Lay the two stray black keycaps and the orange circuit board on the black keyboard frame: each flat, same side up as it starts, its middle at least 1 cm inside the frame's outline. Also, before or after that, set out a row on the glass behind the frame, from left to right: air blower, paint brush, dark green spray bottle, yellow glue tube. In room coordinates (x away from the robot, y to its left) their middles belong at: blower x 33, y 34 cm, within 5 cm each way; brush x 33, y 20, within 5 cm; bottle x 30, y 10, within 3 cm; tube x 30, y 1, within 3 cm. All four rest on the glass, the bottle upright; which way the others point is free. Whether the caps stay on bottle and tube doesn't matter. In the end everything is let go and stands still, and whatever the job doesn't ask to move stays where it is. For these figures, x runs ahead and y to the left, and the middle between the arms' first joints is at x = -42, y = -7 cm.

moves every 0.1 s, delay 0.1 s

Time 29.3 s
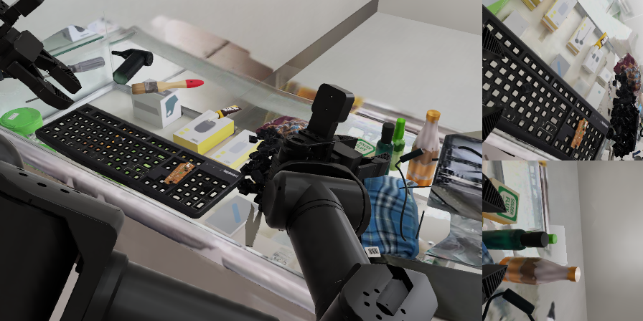C536 R555643454566535567571501429057e520613328 L418639491567575499499500400054e308579448

R498498505500510500494
R501496503500512499500
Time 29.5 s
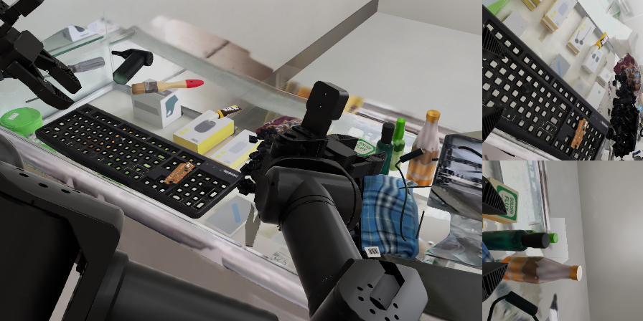C536 R555643454570535562566500425052e519615332 L418639491567575499499500400054e308579448

R508500508500508500500
R516505514501503500500
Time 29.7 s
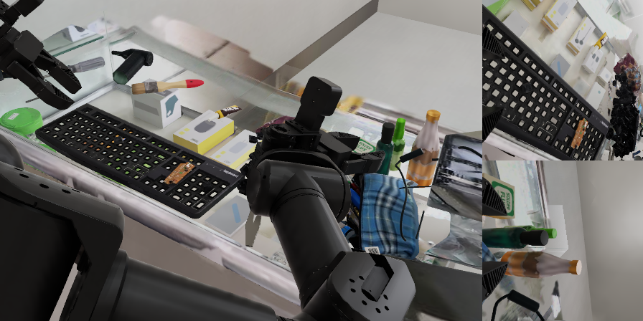C536 R555643455575535556560500420051e518616336 L418639491567575499499500400054e308579448

R523507513
R521508513
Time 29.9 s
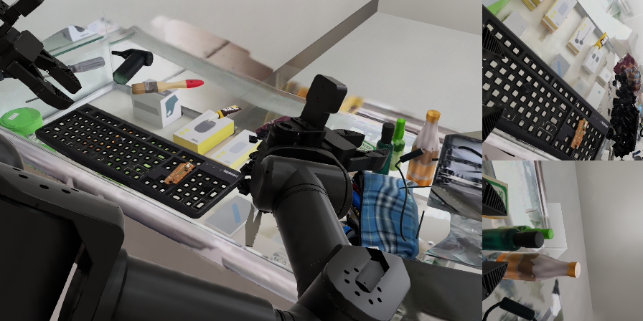C536 R559644458576534556559500419051e517617339 L418639491567575499499500400054e308579448

R516506510
R511504506
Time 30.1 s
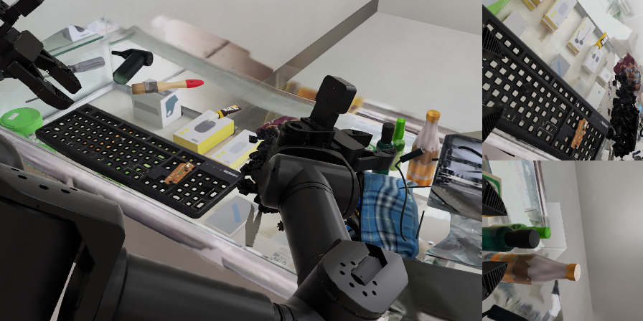C536 R563646461576534555559500419051e517617342 L418639491567575499499500400054e308579448

R505501503
R502499501
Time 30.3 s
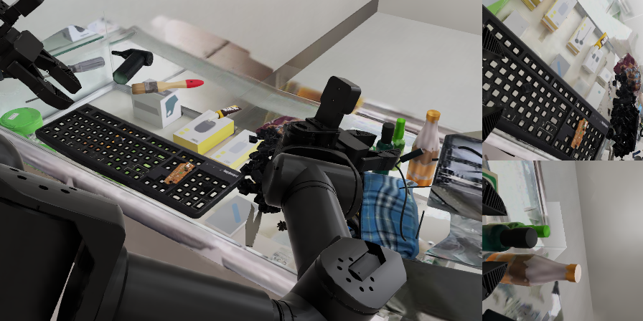C536 R564647462576535555559500419051e516617343 L418639491567575499499500400054e308579448

hold
Re498504501
